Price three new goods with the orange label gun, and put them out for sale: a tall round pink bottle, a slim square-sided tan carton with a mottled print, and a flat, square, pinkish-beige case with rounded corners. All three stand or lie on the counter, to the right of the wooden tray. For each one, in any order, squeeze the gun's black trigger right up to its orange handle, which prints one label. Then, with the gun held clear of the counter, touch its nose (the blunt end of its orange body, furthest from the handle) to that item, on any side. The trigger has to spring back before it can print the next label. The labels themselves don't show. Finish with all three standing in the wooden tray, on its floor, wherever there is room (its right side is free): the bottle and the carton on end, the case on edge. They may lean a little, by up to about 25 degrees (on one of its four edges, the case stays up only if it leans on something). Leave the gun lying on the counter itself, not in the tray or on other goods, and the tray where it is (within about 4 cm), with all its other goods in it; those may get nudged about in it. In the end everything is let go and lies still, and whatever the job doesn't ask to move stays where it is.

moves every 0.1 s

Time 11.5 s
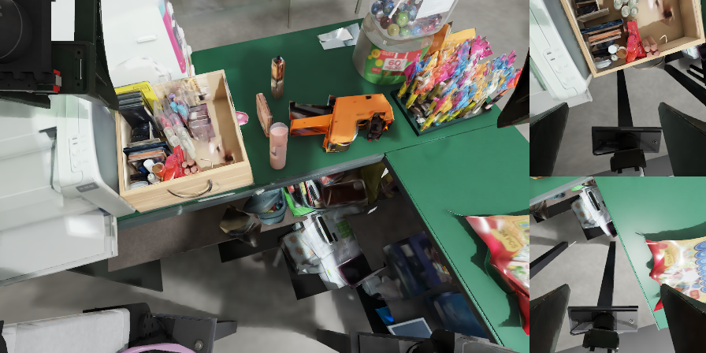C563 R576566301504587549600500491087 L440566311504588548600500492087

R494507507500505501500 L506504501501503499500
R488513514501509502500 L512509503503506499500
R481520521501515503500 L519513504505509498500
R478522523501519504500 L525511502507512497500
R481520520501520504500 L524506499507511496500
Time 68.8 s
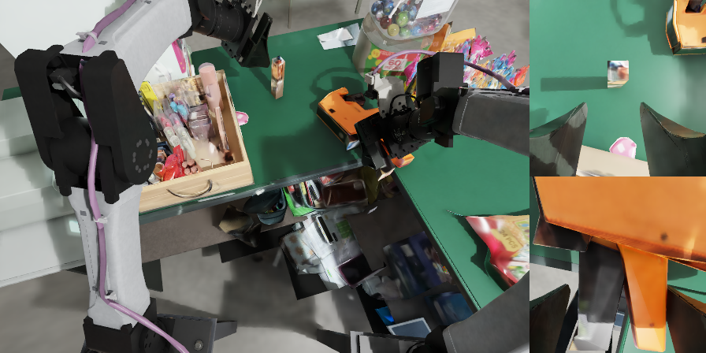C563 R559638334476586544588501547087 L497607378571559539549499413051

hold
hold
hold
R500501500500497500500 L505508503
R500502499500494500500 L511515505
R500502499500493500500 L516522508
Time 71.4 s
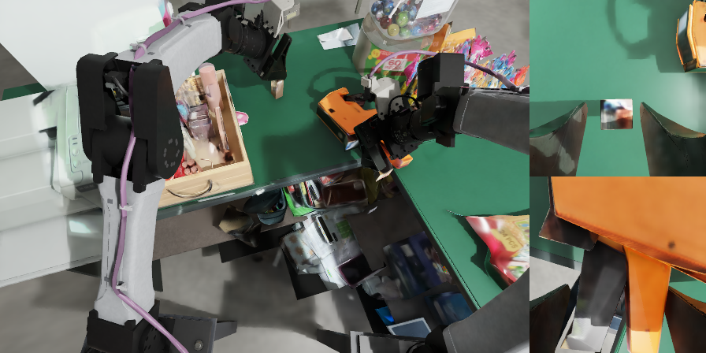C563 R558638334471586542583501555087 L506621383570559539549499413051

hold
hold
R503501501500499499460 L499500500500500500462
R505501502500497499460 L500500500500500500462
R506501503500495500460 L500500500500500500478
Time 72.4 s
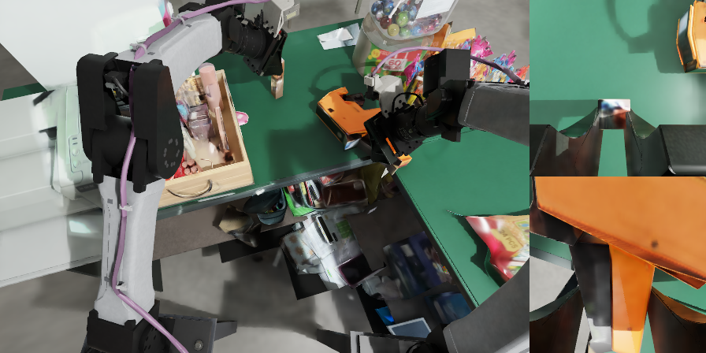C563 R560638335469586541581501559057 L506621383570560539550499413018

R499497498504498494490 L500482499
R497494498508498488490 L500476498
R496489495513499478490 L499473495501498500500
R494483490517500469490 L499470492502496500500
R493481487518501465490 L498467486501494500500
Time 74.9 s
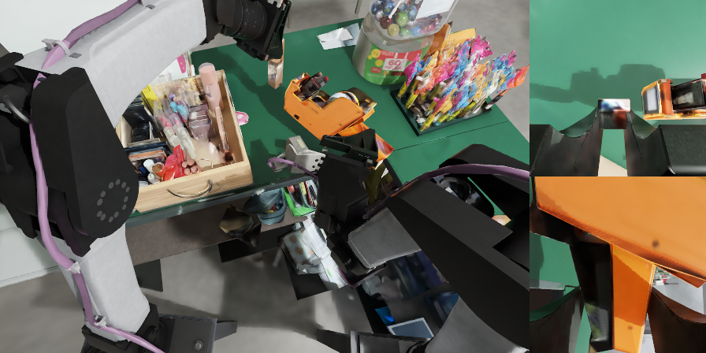C563 R544618331523512597516402508056 L504597369558559556569500428017

R500493497503500503490 L500502500
R501495498
R500496499
R500495499
R500496500
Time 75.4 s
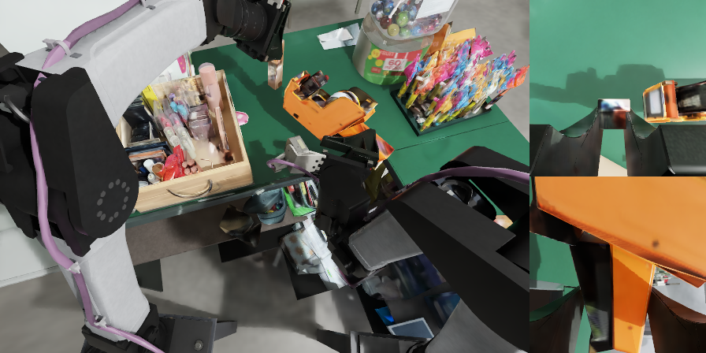C563 R544616330523510597517402506056 L504597369558560555569500428017

R501497500
hold
hold
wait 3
R498500502
R496500504
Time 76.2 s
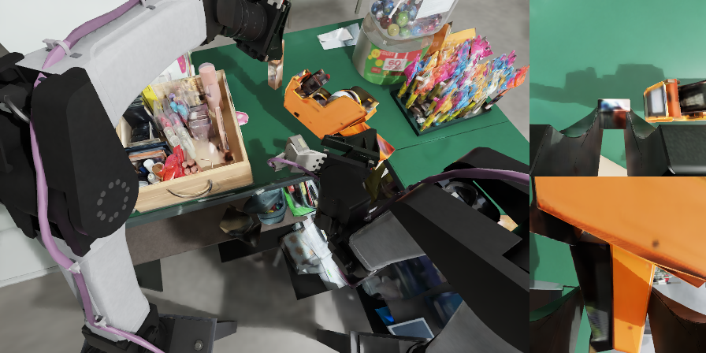C563 R544616330523510597518402506056 L504597369558560555569500428017

R493500508
R489499512
R487497515
R486499516
R489502513
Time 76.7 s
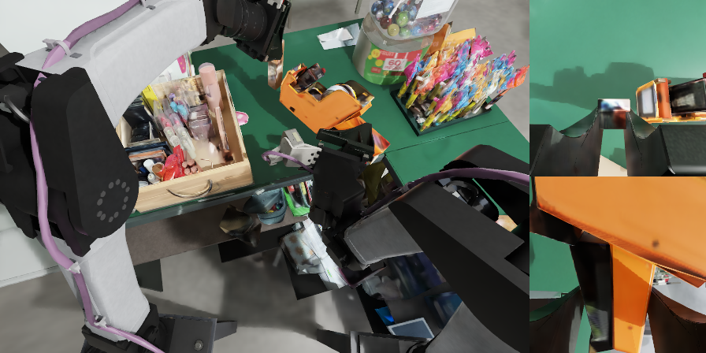C563 R541614333523510597518402505056 L504597369558560555569500428017

R490505511
R491507511
R490507512
R491506511
R491506510
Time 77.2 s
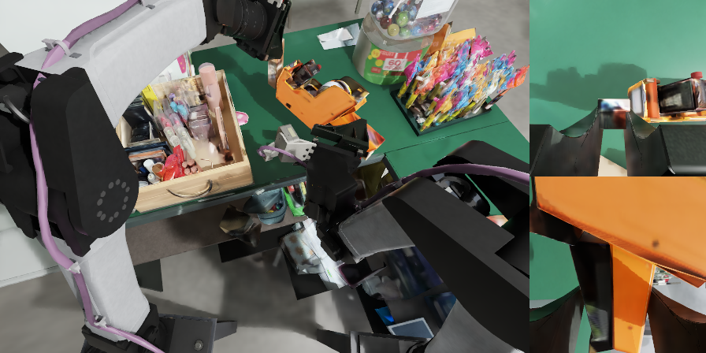C563 R540614335523510597518402505056 L504597369558559556569500428017

R491506510
R492507509
R494507508
R495507507
R495506506
R495506506
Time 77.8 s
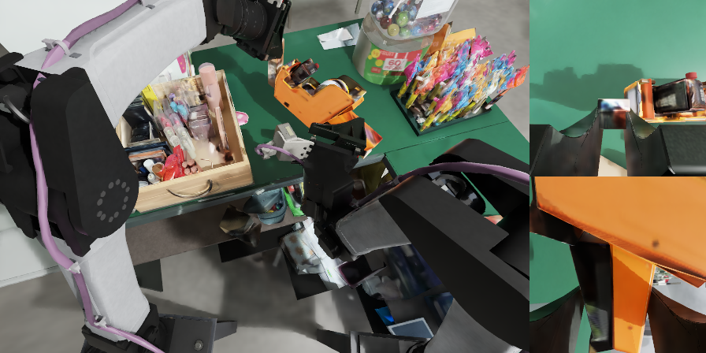C563 R539615336524510597518402505056 L504596369558559556569500428017

R495506506
R496505505
R496503503
R497501502 L501501499
R497501502 L502501499
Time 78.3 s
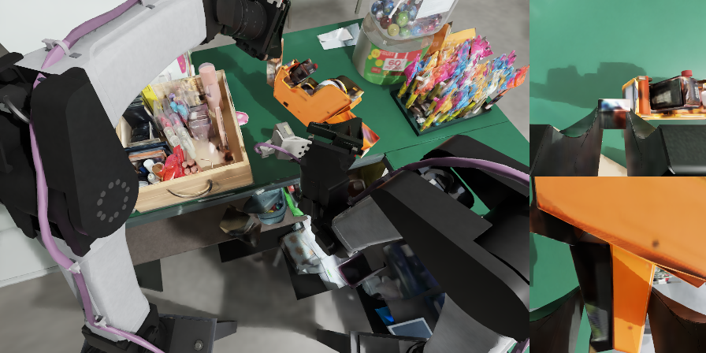C563 R538616337524510596518402505056 L504597369557559556570501428017

R497500502 L502501499
R498500501 L502501499
L502501498
L502501498
R505499494 L502501498
R512497487 L502501498
R524499478499507502490 L498497492
R535499471498514504490 L493492486
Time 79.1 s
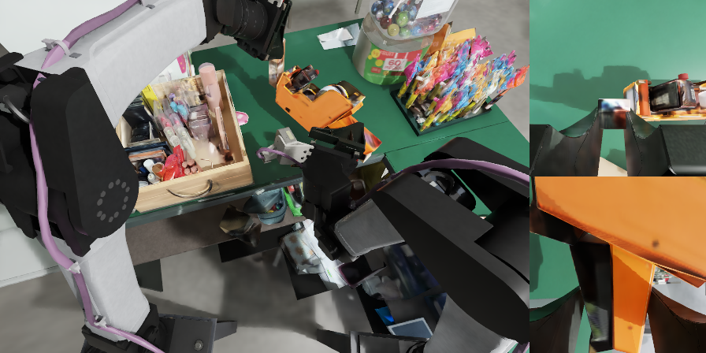C563 R540618334525513596517402509056 L505596368560559555568499427018

R539502475495520511490 L483486478500498501500
R542506479492524516490 L475479470501496502500
R537510491489519523490 L470474465502495502500
R531506506490515529490 L468476464503495502500
R523506513489510535490 L464488464502495503500
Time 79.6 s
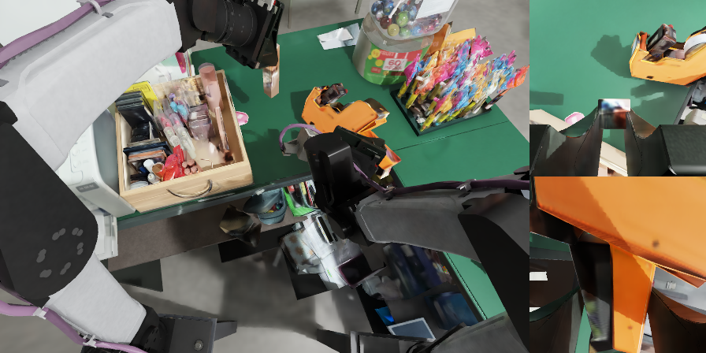C563 R551625329539540583529409530056 L502590357561559553567497426018

R516510514487506537490 L461499465501494503500
R512514512485504539490 L461505465501494503500
R509516511484502539490 L462505466502495503500
R507518508484501539490 L463502467503495503500
R505519506483500539490 L464501467504496504500
